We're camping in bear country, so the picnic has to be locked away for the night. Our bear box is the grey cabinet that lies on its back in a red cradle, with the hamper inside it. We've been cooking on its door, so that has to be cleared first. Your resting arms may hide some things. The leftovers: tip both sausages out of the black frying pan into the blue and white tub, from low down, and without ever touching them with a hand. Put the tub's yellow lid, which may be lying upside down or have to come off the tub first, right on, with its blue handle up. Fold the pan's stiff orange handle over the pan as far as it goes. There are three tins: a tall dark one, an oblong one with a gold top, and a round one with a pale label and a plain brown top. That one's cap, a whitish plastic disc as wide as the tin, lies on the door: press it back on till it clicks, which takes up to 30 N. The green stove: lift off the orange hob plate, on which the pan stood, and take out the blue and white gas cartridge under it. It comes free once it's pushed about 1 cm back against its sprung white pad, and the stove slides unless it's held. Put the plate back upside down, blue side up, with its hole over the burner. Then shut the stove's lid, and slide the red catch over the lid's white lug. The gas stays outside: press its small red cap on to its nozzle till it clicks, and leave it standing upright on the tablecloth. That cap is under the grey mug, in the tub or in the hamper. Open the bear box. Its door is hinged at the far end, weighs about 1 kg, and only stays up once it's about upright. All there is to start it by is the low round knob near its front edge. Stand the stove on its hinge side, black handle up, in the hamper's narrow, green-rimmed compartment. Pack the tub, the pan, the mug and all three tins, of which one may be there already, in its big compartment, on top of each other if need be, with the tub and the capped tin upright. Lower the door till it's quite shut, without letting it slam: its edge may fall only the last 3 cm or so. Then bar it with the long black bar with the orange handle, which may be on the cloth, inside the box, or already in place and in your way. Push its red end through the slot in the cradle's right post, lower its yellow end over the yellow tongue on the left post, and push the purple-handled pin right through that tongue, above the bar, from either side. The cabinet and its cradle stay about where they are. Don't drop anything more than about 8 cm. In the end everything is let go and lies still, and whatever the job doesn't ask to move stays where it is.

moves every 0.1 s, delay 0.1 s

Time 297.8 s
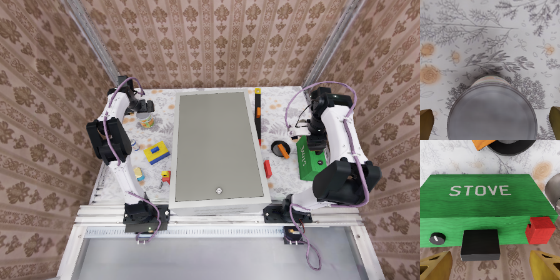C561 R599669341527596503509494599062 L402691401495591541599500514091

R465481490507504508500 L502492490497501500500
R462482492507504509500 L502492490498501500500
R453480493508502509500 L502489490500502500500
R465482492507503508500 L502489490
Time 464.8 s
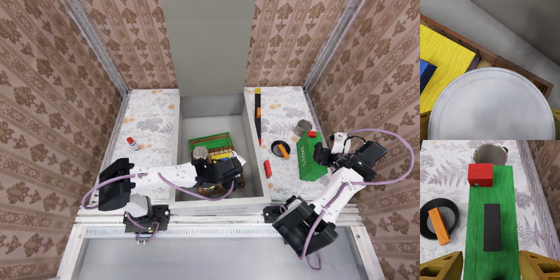C561 R611673331508571570599501489044 L518691311542583536567499426076

L494516498499500503490
L494516499499500503490
L494516499499500503490
L494515499499500503490
L497509499
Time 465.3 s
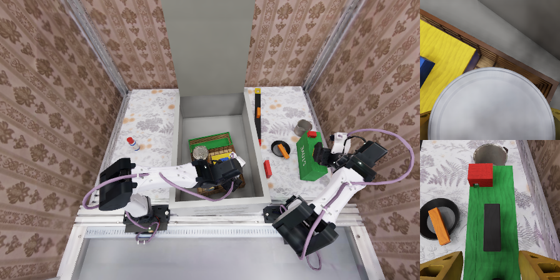C561 R611673331508571570599501489044 L517694311540584536567499426076

L499503499
hold
hold
hold
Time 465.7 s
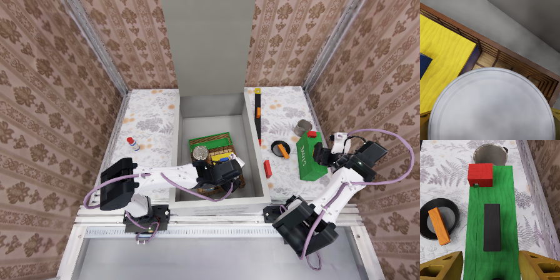C561 R611673331508571570599501489044 L516695311540585536567500426076

L499501500500500500514
L499501500500500500513
L499501499500500501511
L495504498499500503500
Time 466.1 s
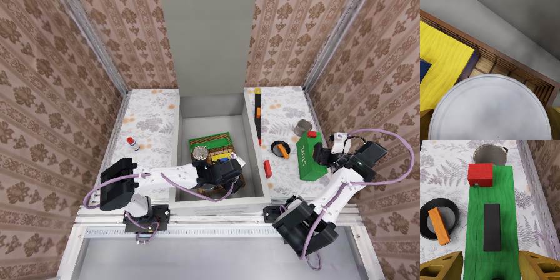C561 R611673331508571570599501489044 L518694311542583536567499426087

L493505498499500504500
L493505499499500504500
L493501498498500504500
L493496498498500505500
L494489497498500505500
